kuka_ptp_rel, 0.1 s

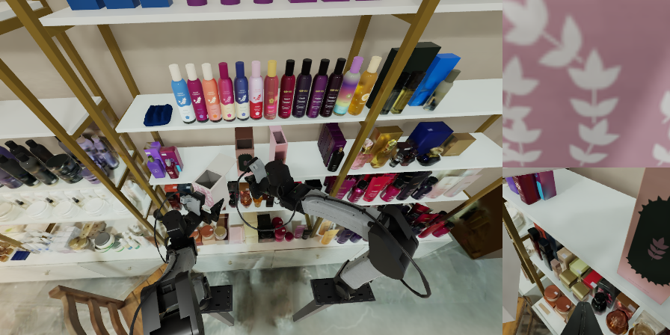R joints 41 88 62 1 -4 -2, 353 69 127, 64 64 -42, 71 -71 0, 0. L joints 17 62 12 46 50 0, 305 208 89, 84 -55 -4, -54 -84 6, 83. Camera -124 72 735, 66 -3 -75, -6 -100 -2

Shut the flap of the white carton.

R: PTP_REL {A1 -0.42, A2 -0.05, A3 1.10, A4 -1.77, A5 -1.44, A6 -0.48}
L: PTP_REL {A1 -0.43, A2 0.35, A3 -0.05, A4 0.67, A5 -0.04, A6 -0.39}
L: GRIP(69.5)
